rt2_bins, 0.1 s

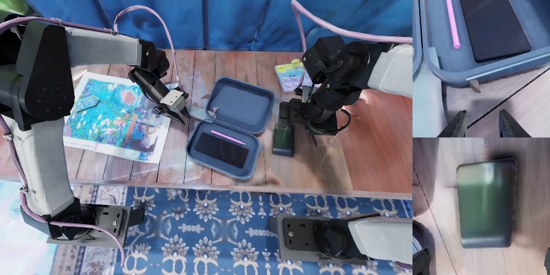R 269 -253 90, -1 -1 -100, -15 -99 1, 81. L 312 75 42, -44 -64 -63, -83 55 2, 22. Camera 59 -21 529, 36 4 -93, 5 -100 -2

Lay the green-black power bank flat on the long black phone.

0 128 128 126 127 128 128 23 128 128 128 128 128 128 191
